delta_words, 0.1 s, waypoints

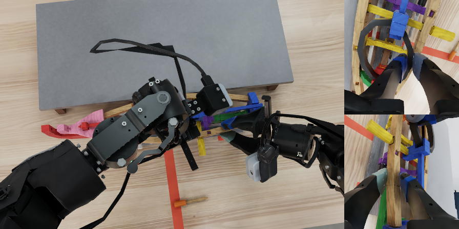R 99 731 169, -87 43 26, -17 -75 64, 16. L 14 708 163, 15 99 7, 42 0 -91, 6. Camera 824, 0 97 26, 100 0 0

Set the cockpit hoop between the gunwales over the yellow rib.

R right 0 tipaway 0 close 10 L up 1 cw 1 close 6
